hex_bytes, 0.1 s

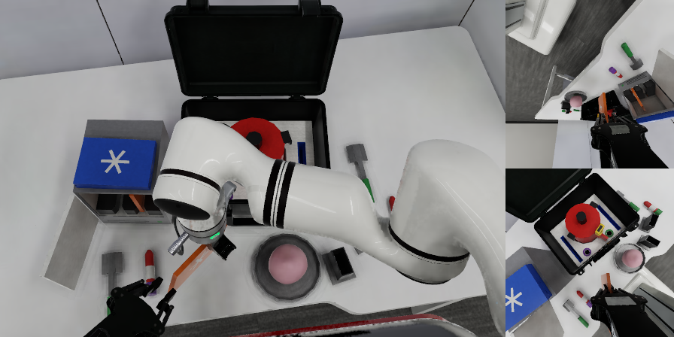R -69 689 191, -5 100 9, 77 9 -63, 8. L -134 658 106, 45 61 65, -78 -9 62, 22. Camera 827, 0 91 42, 100 0 0

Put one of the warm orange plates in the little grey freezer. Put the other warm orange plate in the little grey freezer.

800800800800800800FFF7FF7F4862800800800A38
